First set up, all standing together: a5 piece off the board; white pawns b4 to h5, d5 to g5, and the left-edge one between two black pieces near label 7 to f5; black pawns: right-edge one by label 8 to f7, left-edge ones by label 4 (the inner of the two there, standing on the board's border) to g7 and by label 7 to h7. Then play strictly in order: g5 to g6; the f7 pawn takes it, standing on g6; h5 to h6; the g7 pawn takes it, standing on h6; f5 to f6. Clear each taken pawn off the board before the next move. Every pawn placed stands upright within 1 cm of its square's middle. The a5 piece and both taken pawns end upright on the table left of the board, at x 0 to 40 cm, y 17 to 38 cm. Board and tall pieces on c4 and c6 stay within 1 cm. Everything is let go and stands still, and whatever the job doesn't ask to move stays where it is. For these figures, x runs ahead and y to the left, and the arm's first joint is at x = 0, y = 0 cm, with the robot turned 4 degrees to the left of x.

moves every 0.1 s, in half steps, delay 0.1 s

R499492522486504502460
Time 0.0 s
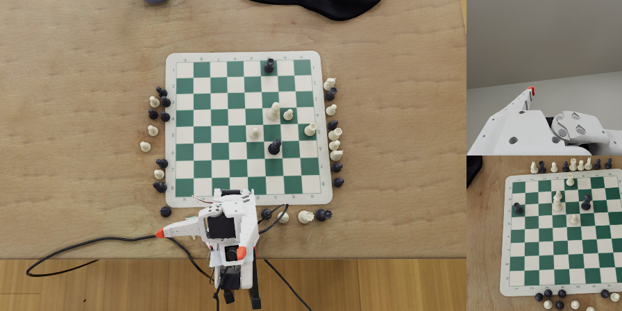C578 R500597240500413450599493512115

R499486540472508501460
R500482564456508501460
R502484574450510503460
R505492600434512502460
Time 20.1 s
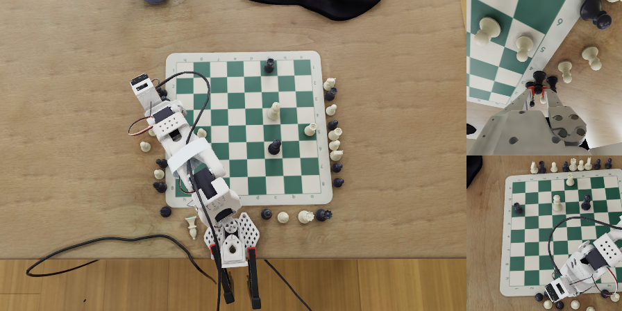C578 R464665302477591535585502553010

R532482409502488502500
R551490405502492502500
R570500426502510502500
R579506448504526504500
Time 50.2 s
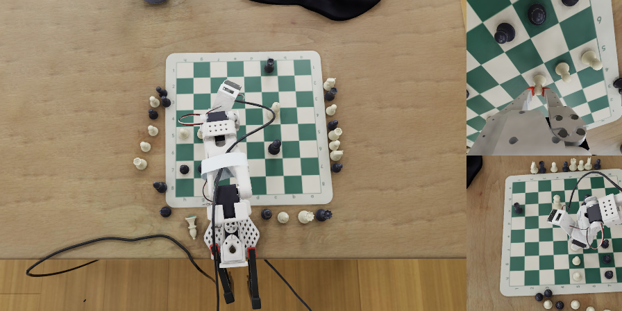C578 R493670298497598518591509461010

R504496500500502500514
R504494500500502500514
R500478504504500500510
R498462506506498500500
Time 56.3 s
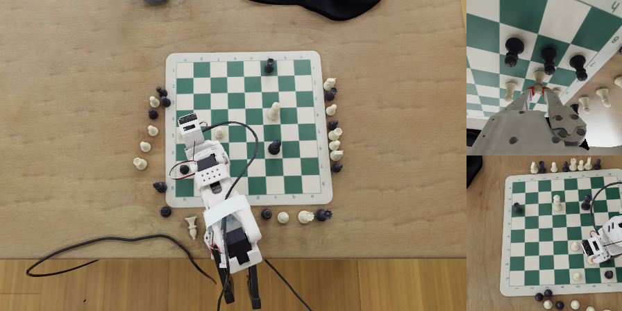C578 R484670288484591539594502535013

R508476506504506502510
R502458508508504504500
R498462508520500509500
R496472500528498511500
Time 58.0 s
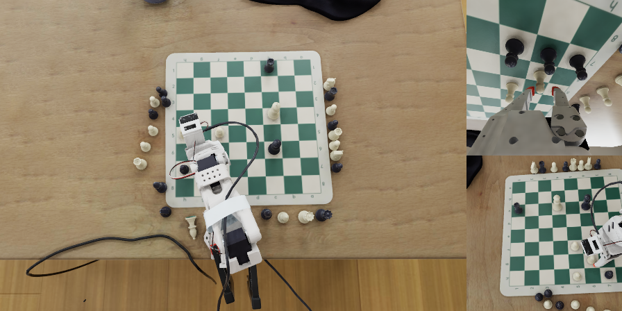C578 R484670288484591539594502533023

hold
hold
R502500502500502500484
R502500502500502500484
R502500500500502500490
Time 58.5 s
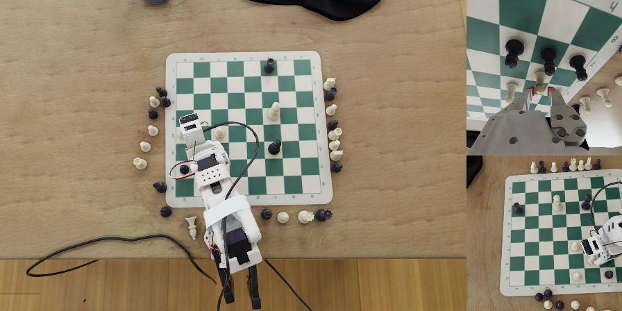C578 R484670288484591539594502533010

hold
hold
hold
R490476502504494500504
R480456503504488502500
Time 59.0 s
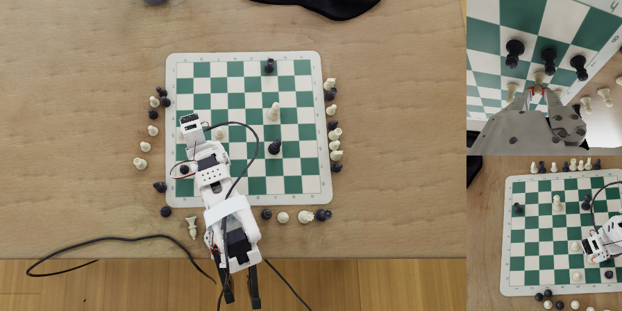C578 R485670287485592537594502533010

R446458501504468502500
R416472492500450500500
R397486469498438500500
R387492455502432502500
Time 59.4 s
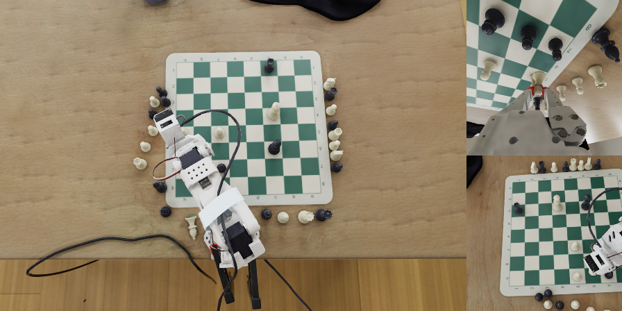C578 R470664285474591532581502559010

R402502433502434502500
R420508418502438502500
R450520431500454498500
R473532451498470496500
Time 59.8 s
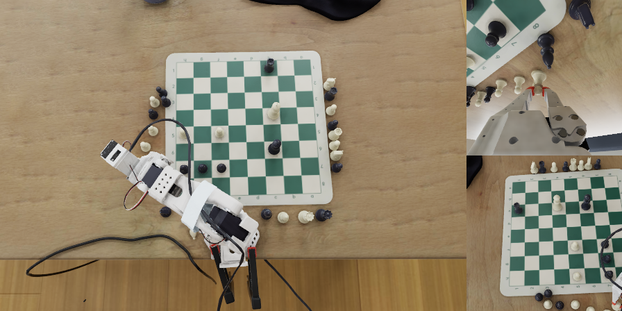C578 R454665272462590520550502586010

R489530474498484496500
R500526488498492496500
R500518494
R500514494
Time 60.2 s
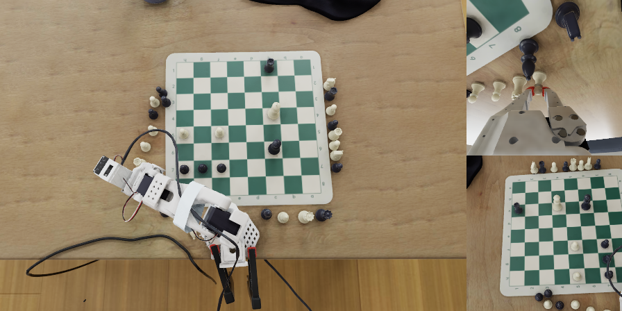C578 R452670269462591517546502589010

R500508494
R500504494
R498502494
R498500494
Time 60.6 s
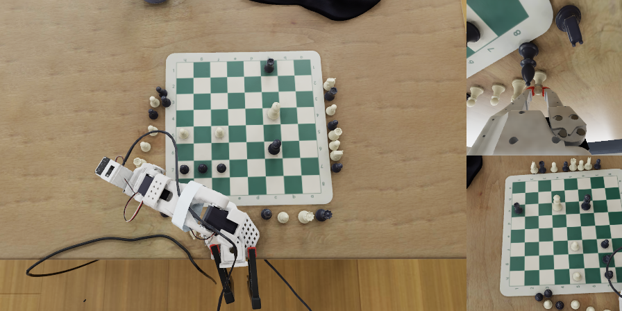C578 R452671269462591517545502589010

R498500496
hold
hold
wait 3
R502498504500504502514
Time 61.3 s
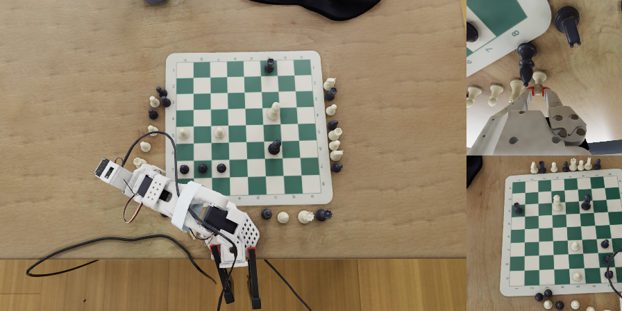C578 R452671269462591517545502589010

R504496510500506502514
R502474510502506502510
R498454506502502504500
R528446513502514506500
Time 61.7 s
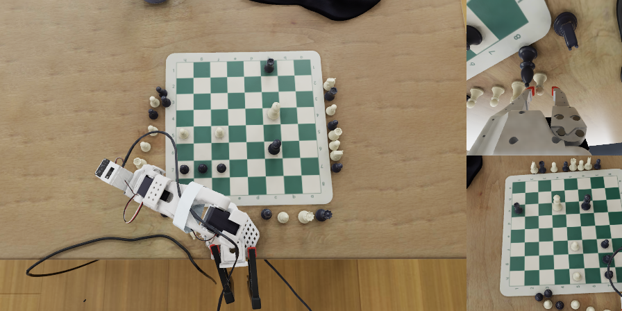C578 R453668268463591516545502589023

R566450518500526502500
R591472524502544502500
R607492529502558502500
R597500527502560502500
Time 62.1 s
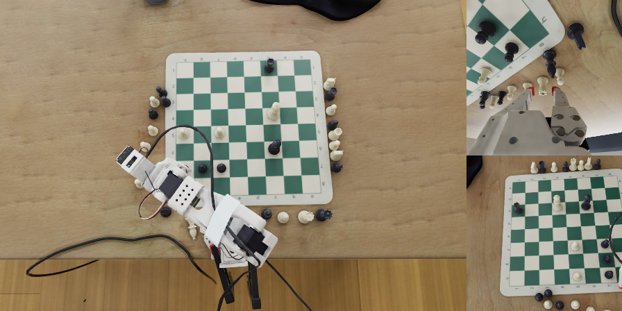C578 R470661273469591526568502573023

R581502522504560504500
R556510517504544502500
R534516515506530504500
R518510506504516502500
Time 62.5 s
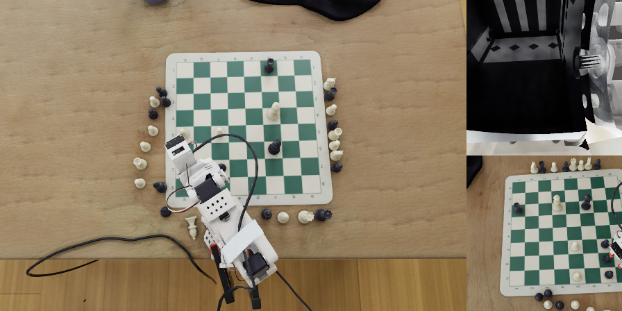C578 R483663276478591535587502549023

R506500504502506502500
hold
hold
hold
hold
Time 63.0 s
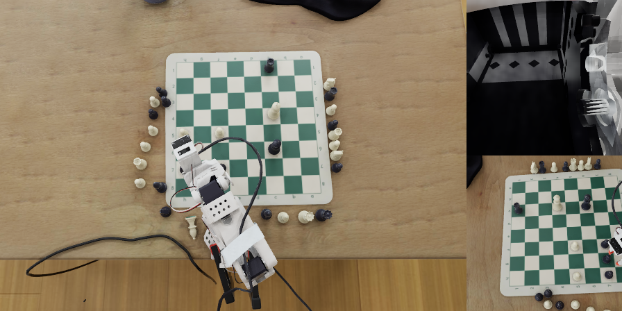C578 R483664276478591536588502547023

hold
hold
hold
R516502502498512500500
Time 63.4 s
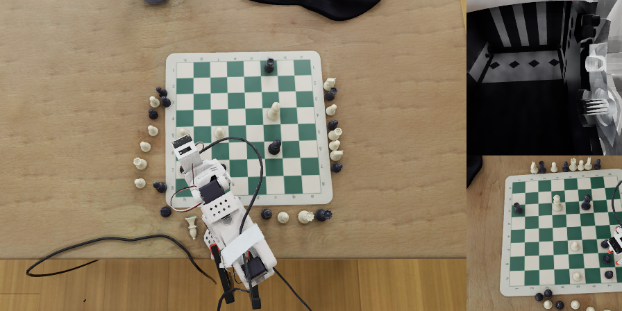C578 R483664276478591537588502547023

R534502503498526498500
R546504507498538498500
R550508509500544498500
R538518507500532500500
